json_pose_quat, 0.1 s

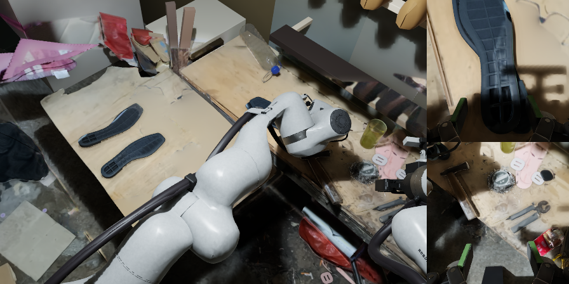R 420 -391 296, 34 0 -94, 0 -100 0, 74. L 693 -158 79, 40 22 -89, 53 -85 3, 77. Camera -4 43 1206, 49 5 -87, 10 -99 0
{"right": {"position": [0.420, -0.391, 0.296], "rotation": [0.001, -0.985, -0.002, -0.174], "gripper": 0.074}, "left": {"position": [0.693, -0.158, 0.079], "rotation": [0.052, -0.933, -0.273, -0.229], "gripper": 0.077}}

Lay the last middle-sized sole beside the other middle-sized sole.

{"right": {"rotation": [0.000, -0.985, -0.002, -0.174]}, "left": {"position": [0.698, -0.161, 0.077], "rotation": [0.039, -0.934, -0.271, -0.230]}}
